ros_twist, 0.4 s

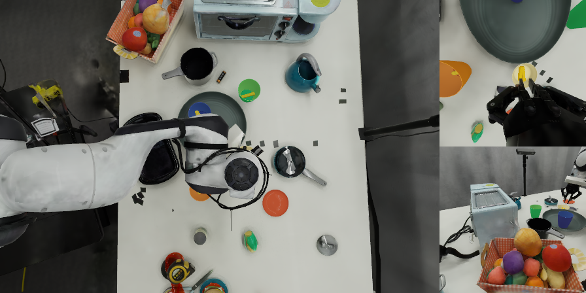R 747 -196 79, 15 6 -99, 91 38 17, 20. Camera 657 -183 938, 3 7 -100, 95 -32 0

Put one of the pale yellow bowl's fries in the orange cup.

twist: {linear: {x: -0.005, y: 0.008, z: -0.051}, angular: {x: 0.00, y: 0.00, z: 0.00}}
gripper: {position: 0.020}
